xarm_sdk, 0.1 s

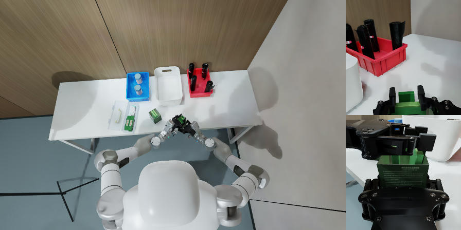R 510 -93 52, 71 66 -26, 68 -73 0, 65. L 537 -96 115, 69 -72 -7, -72 -69 0, 34. Camera 64 -21 1286, 39 -1 -92, -5 -100 -1
right.set_servo_cartesian([510.0, -93.4, 51.9, -179.7, -75.1, 42.5])
right.set_gripper_position(785)
left.set_servo_cartesian([537.0, -95.6, 115.3, -176.0, -85.9, -50.1])
left.set_gripper_position(410)

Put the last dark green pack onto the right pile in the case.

right.set_servo_cartesian([509.9, -93.3, 52.0, -179.5, -75.2, 42.4])
right.set_gripper_position(741)
left.set_servo_cartesian([537.1, -95.6, 115.5, -177.2, -86.4, -48.9])
left.set_gripper_position(298)
